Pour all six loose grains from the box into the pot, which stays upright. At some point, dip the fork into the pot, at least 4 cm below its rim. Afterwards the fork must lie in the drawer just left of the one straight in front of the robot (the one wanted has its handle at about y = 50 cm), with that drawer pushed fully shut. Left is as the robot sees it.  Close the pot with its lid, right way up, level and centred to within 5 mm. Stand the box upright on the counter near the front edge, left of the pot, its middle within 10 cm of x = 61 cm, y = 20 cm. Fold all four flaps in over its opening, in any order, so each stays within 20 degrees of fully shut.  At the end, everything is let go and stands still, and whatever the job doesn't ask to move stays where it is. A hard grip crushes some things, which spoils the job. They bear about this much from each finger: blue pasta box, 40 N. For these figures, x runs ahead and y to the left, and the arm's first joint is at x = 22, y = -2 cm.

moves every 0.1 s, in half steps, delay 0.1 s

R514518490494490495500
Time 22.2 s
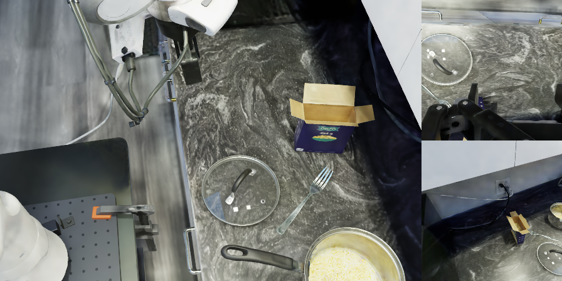C558 R492661392508598518482484597088e392563316

R527536477491480490500
R549566468476454484500
R568588463467432481500
R577598470457414482500
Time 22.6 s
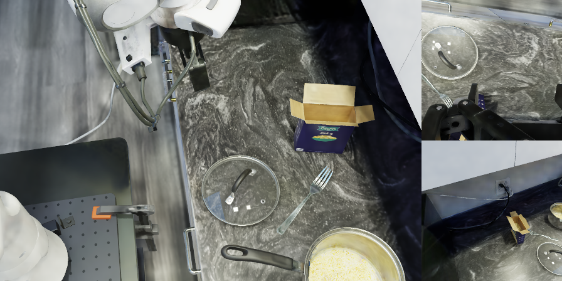C558 R495666389511599512468492594088e395562318

R579600484452404485500
R575592500449398490500
R576582515448396493500
R575574525448396495500
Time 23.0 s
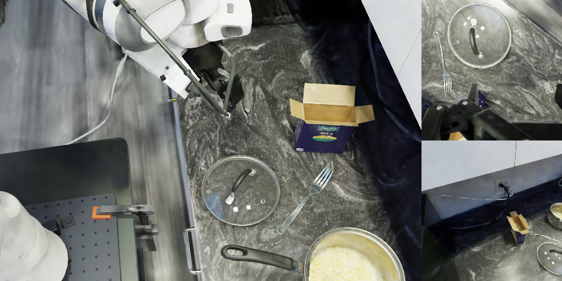C558 R504680384518598492429518568088e410560325

R574570530448398495500
R571568533447398497500
R569566535448398499500
R567564536446400500500
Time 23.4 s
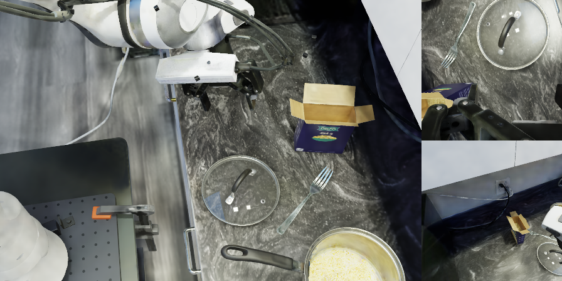C558 R512691386530593477407534515088e426561332

R567562534443400498500
R569560533441400497500
R567560536440400495500
R570560537441402493500
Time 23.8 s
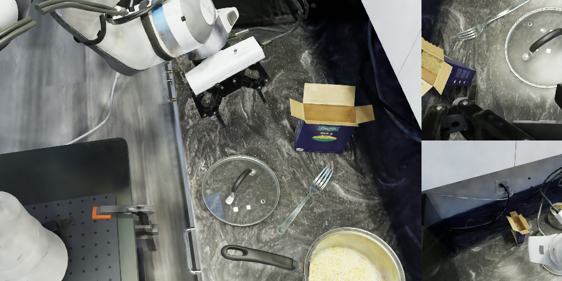C558 R520700389546584471416531456088e441565337

R572558537443404490500
R575556534447408489500
R578554531450410486500
R581548526456420484500
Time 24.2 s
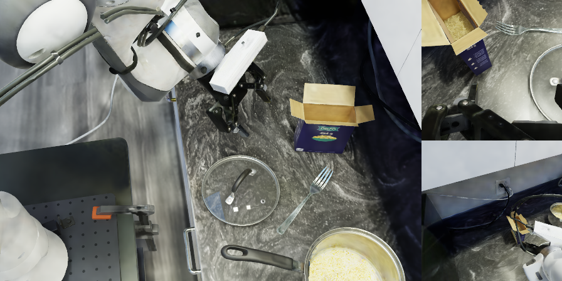C558 R529709393564574477451516415088e452571342

R580544524463428480500
R575532519473446481500
R568522517483458480500
R548510515492476486500
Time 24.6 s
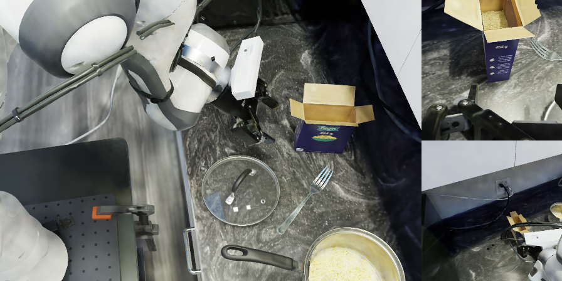C558 R539716395576564490485502401088e460576345

R531500513497488490500
R519496513500496494500
R514492512503498495500
R513492509
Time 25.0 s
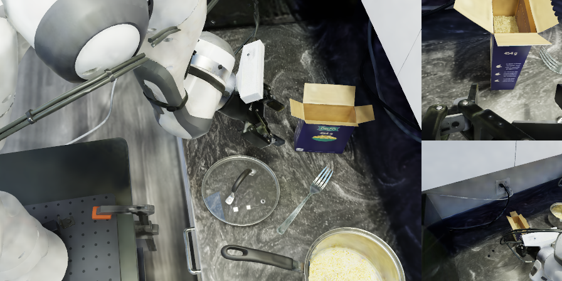C558 R542718395578562493492499400088e463578346

R512494507
R510496505
R506498505
hold
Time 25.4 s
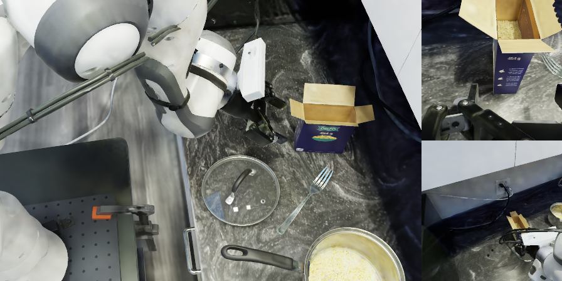C558 R544717396579561494493500400088e463578346

hold
hold
hold
hold
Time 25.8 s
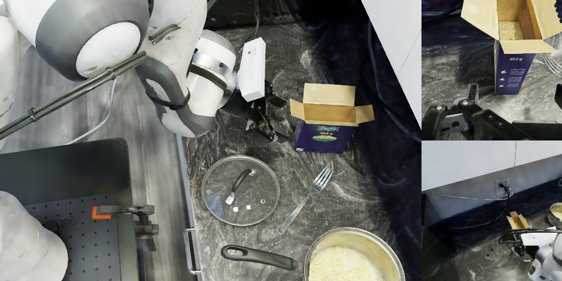C558 R544717397580560495493500400088e463579346

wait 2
R510510499
R520520498
R530532497
R535540498
R535542498
R534540500
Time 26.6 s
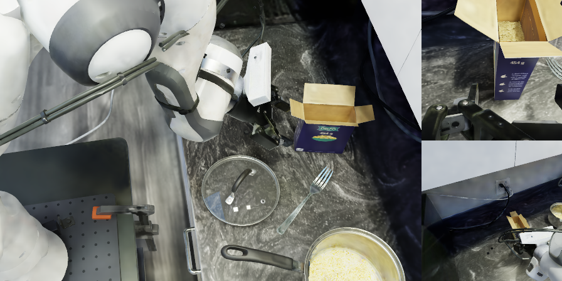C558 R548720396580560495493500400088e466582347

R530534501
R530530501
R527528500
R529528498
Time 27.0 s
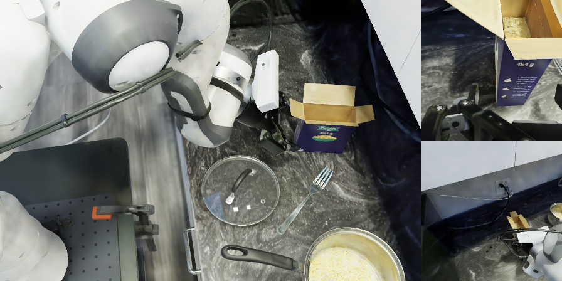C558 R552725396580560494493500400088e470586348

R520520498
R512514498
R506508498
R504502499
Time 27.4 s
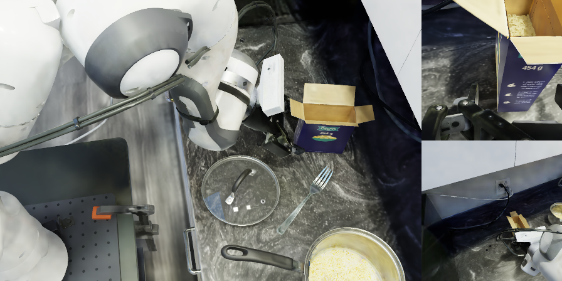C558 R554728396580560494493500400088e472589349

hold
hold
hold
R496502501
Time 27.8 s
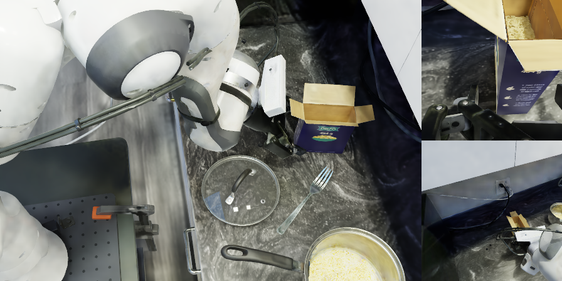C558 R555728395580560494492500400088e473589349

R495502504
R495502504
R496502501
hold
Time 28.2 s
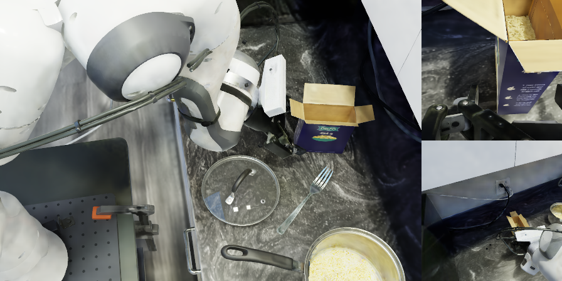C558 R555728396580560494493501400088e473589348

hold
hold
hold
hold
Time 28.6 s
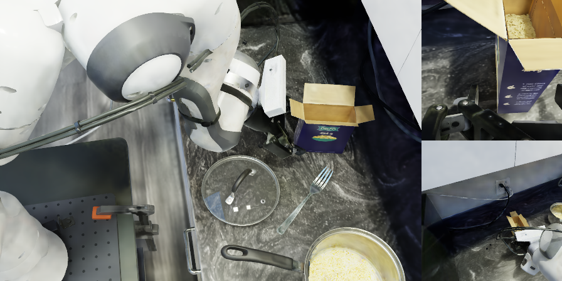C558 R555728396579560495493501400088e473589348

hold
R498500501498498499460
R500500500498498499460
R499500498498498499460
R499498498498500499460
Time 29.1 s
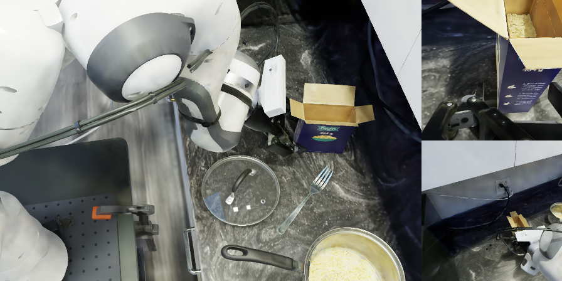C558 R555728396580560495493501400071e473589348

R499498498498500499460
R499498498499500498460
R499498498500500500460
R499498498500500500460
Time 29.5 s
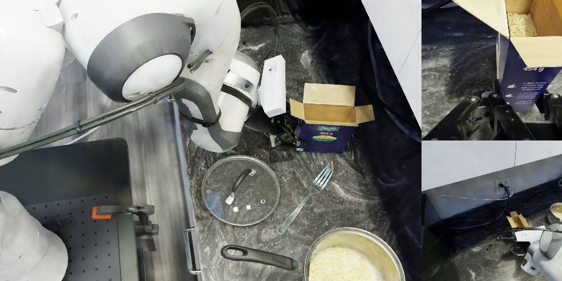C558 R555728396580560495494500400040e473589348

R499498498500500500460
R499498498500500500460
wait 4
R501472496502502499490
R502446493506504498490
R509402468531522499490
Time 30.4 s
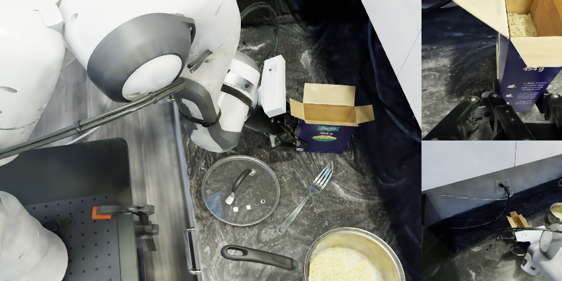C558 R555728396580560495494500400040e473588347

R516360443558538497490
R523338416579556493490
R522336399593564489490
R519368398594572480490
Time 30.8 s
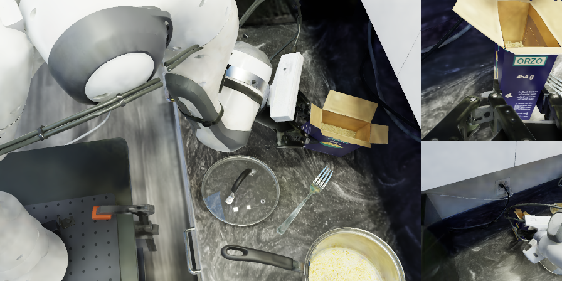C558 R560713389580560496476526407040e467580341

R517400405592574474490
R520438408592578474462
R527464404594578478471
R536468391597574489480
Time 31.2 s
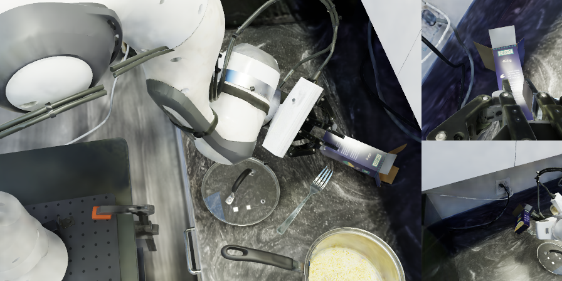C558 R564699373584554491451566444017e459572333

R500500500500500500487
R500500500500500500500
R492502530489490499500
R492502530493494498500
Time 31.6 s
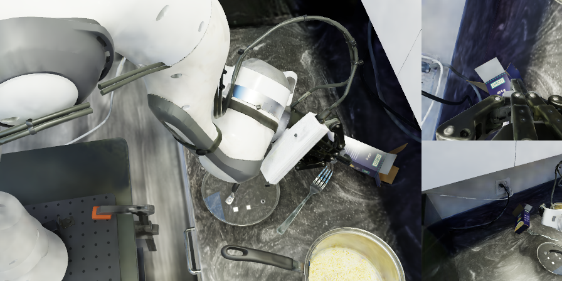C558 R567698364583554488445576466000e458571330

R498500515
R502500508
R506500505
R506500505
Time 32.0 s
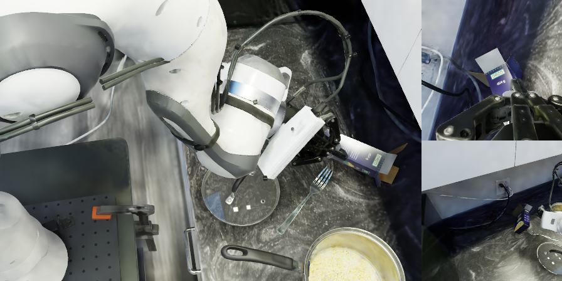C558 R566699366583554489446576464000e458571331

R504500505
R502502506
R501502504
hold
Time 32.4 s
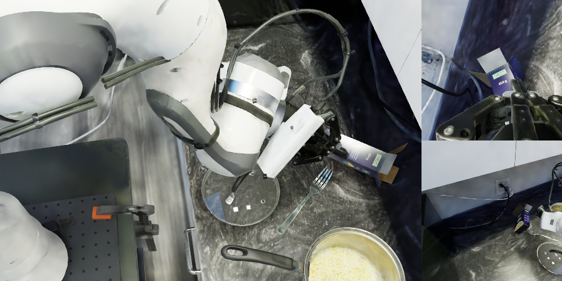C558 R566698367584553488447576463000e458572331

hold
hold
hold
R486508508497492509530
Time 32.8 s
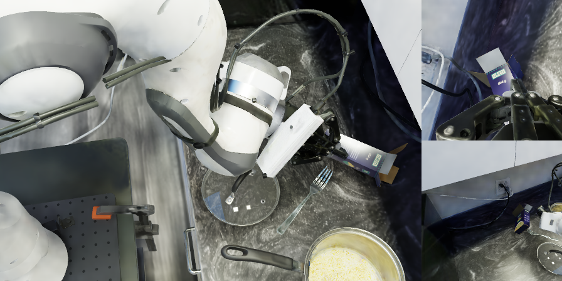C558 R566699367584553488446576463000e459572331

R472516517491484519530
R451528538486472536540
R437534553481464548540
R445526561482466549540
